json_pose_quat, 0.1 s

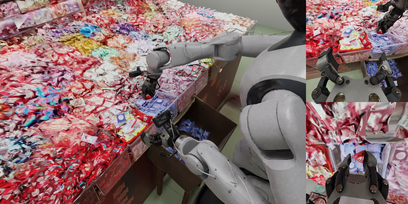R 572 18 147, 20 17 -96, -5 -98 -19, 37. L 358 232 242, 95 -17 -26, -18 -98 1, 121. Camera 41 650 882, 44 -58 -69, -79 -61 0
{"right": {"position": [0.572, 0.018, 0.147], "rotation": [0.091, -0.991, 0.034, -0.098], "gripper": 0.037}, "left": {"position": [0.358, 0.232, 0.242], "rotation": [0.058, 0.789, -0.068, 0.607], "gripper": 0.121}}

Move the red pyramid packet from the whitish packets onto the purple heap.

{"right": {"position": [0.573, 0.018, 0.147], "rotation": [0.090, -0.991, 0.034, -0.097], "gripper": 0.000}}
